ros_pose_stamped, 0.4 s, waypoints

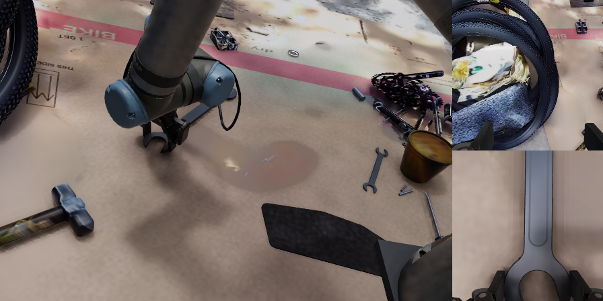R 540 -24 22, 15 -7 -99, -48 -88 -1, 66. L 368 441 749, 48 -1 -88, -1 -100 0, 87. Camera -237 -61 708, 75 -11 -66, 3 -98 20
right_pose: {position: {x: 0.5398, y: -0.0238, z: 0.0216}, orientation: {x: 0.966, y: -0.245, z: 0.081, w: 0.017}}
right_gripper: {position: 0.0664}
left_pose: {position: {x: 0.3680, y: 0.4406, z: 0.7486}, orientation: {x: 0.969, y: -0.006, z: 0.245, w: 0.002}}
left_gripper: {position: 0.0874}

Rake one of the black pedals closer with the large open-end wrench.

right_pose: {position: {x: 0.5666, y: -0.0241, z: 0.0200}, orientation: {x: 0.973, y: -0.215, z: 0.081, w: 0.015}}
right_gripper: {position: 0.0256}
